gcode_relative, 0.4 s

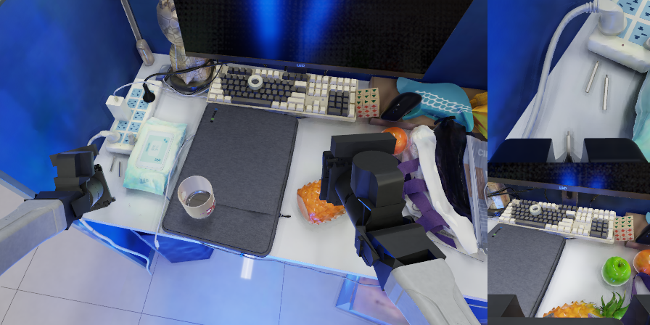R 466 -132 186, 83 21 -52, 25 -97 0, 39. L 383 414 17, 50 36 -79, 52 -85 -7, 3. Camera 159 -20 763, 47 12 -88, 20 -98 -2

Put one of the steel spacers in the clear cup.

T1 G91 G1 X0.0 Y0.0 Z0.0 A0.0 B0.0 C0.0 S39.3
T2 G91 G1 X1.2 Y-49.0 Z70.2 A-1.8 B5.2 C-13.0 S0.0
